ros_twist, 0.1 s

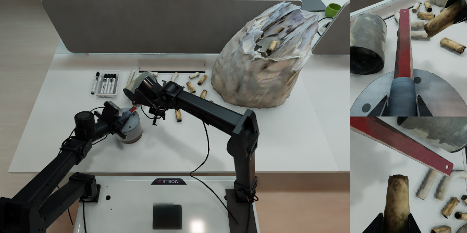R 325 41 159, 50 15 -85, 85 -25 46, 23. L 278 179 134, 71 -57 -41, -64 -77 -3, 26. Camera -158 -18 879, 51 -1 -86, 0 -100 1

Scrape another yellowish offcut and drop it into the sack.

right_twist: {linear: {x: 0.029, y: 0.032, z: -0.046}, angular: {x: 0.00, y: 0.00, z: 0.00}}
right_gripper: {position: 0.000}
left_twist: {linear: {x: 0.000, y: -0.004, z: 0.000}, angular: {x: 0.00, y: 0.00, z: 0.00}}
left_gripper: {position: 0.000}
